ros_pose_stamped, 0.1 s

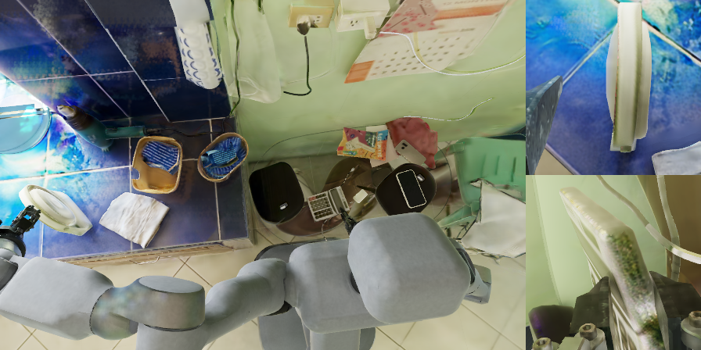R 241 -162 39, 86 26 -44, -42 -12 -90, 24. L 238 820 736, 51 42 -75, 64 -77 0, 75. Camera 63 222 1569, 25 -3 -97, -12 -99 0
right_pose: {position: {x: 0.2415, y: -0.1618, z: 0.0389}, orientation: {x: -0.679, y: 0.508, z: -0.314, w: 0.426}}
right_gripper: {position: 0.0236}
left_pose: {position: {x: 0.2377, y: 0.8200, z: 0.7363}, orientation: {x: -0.879, y: -0.317, z: -0.335, w: 0.120}}
left_gripper: {position: 0.0747}

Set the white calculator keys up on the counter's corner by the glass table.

right_pose: {position: {x: 0.2412, y: -0.1626, z: 0.0704}, orientation: {x: -0.665, y: 0.497, z: -0.332, w: 0.448}}
right_gripper: {position: 0.0000}
left_pose: {position: {x: 0.2378, y: 0.8199, z: 0.7362}, orientation: {x: -0.879, y: -0.317, z: -0.334, w: 0.121}}
left_gripper: {position: 0.0746}
